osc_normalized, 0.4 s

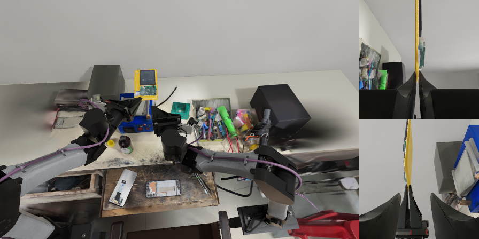R 376 25 242, 100 9 -3, -3 1 -100, 41. L 426 90 256, 89 -46 -2, 2 -1 100, 3. Camera -19 -11 814, 52 -8 -85, -9 -100 3

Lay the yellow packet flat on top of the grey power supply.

[-0.180, -0.118, 0.020, 0.004, -0.004, -0.001, 0.03, 0.188, 0.292, -0.064, 0.007, 0.023, -0.010, 1.00]
